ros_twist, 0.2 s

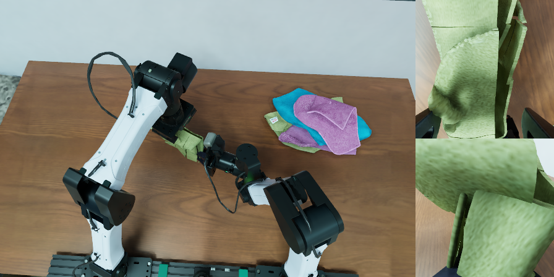R 350 55 128, 35 93 -11, 93 -36 -7, 14. L 370 92 220, 7 -5 -100, 88 -47 8, 61. Camera 53 -8 868, 41 2 -91, 6 -100 0

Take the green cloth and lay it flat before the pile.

right_twist: {linear: {x: 0.001, y: -0.010, z: 0.007}, angular: {x: -0.02, y: -0.01, z: -0.02}}
right_gripper: {position: 0.009}
left_twist: {linear: {x: 0.012, y: 0.020, z: 0.067}, angular: {x: -0.18, y: -0.28, z: 0.02}}
left_gripper: {position: 0.074}
